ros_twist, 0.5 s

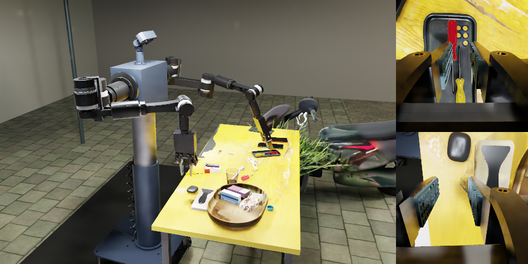R 403 -339 141, -1 13 -99, 100 9 0, 34. L 686 307 54, 38 11 -92, 51 -85 11, 21. Camera 948 -1675 863, -32 88 -34, 94 34 0

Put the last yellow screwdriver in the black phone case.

right_twist: {linear: {x: 0.000, y: 0.000, z: 0.000}, angular: {x: 0.00, y: 0.00, z: 0.00}}
right_gripper: {position: 0.035}
left_twist: {linear: {x: -0.180, y: -0.199, z: 0.008}, angular: {x: -0.09, y: 0.11, z: -0.04}}
left_gripper: {position: 0.030}
